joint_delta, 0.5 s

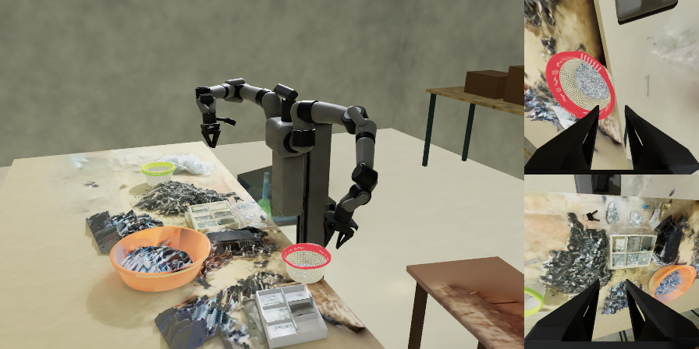R joints -74 74 -48 -129 11 -44 -85, 340 -86 277, -2 22 -98, 1 98 22, 40. L joints -93 111 -111 -67 -30 -58 -17, 111 586 107, 28 -6 -96, -94 17 -29, 39. Torso joints 600. Base. Camera 763 1768 834, -31 -89 -34, -94 33 0

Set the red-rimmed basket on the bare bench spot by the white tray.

R500500500500500500500501 L485558580493510433404501
